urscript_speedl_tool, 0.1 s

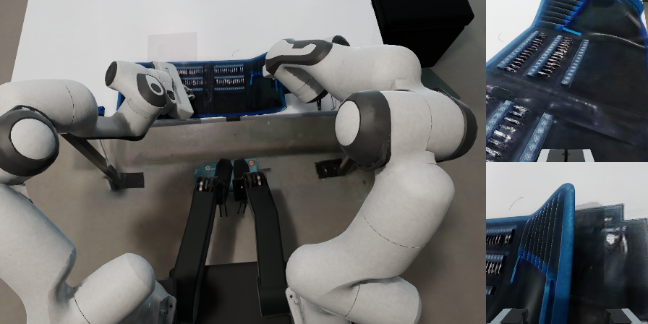R 122 917 658, -40 86 32, 91 36 19, 49. L -188 949 616, 61 75 26, 38 1 -93, 2. Camera 983, -1 93 37, 100 1 0

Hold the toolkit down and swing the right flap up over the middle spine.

speedl(in_tool([0.004, 0.000, -0.003, 0.00, 0.00, 0.00]), a=5) # right
rq_move(90) # right
speedl(in_tool([-0.004, -0.002, 0.001, 0.00, 0.00, 0.00]), a=5) # left
rq_move(255) # left
